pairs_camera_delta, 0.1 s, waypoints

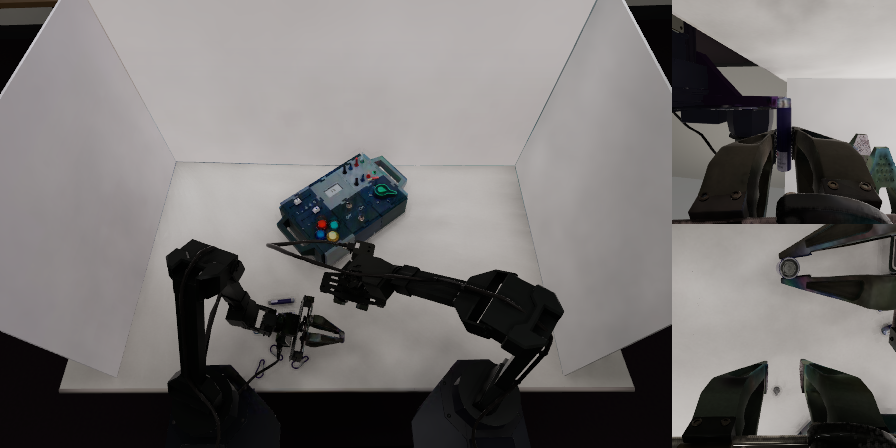R 37 191 997, -5 50 86, -96 -25 9, 25. L 6 265 973, 96 25 13, 15 -84 52, 12. Camera 1078, -2 -51 -86

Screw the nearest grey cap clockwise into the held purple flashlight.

R: position x=+17 y=-33 z=+46 rotation rx=+0.0 ry=-0.5 rz=-0.1 grip=+1 | L: position x=+0 y=+0 z=+0 rotation rx=+0.3 ry=-0.1 rz=+0.0 grip=-12
